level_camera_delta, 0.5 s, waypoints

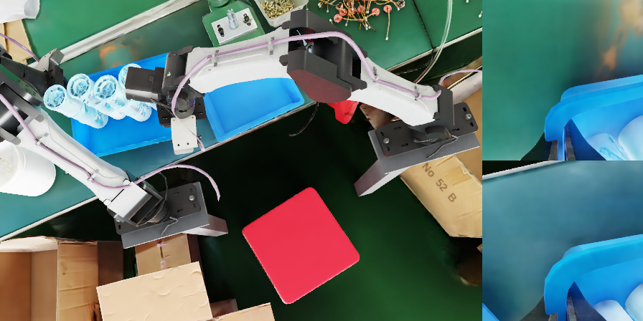R -254 781 293, -29 96 2, -94 -28 -20, 3. L -537 781 371, 37 93 4, 91 -38 17, 3. Camera 830, -14 96 23, 99 14 0

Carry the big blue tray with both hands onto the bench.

R496522493490496502497 L494516495496497503497
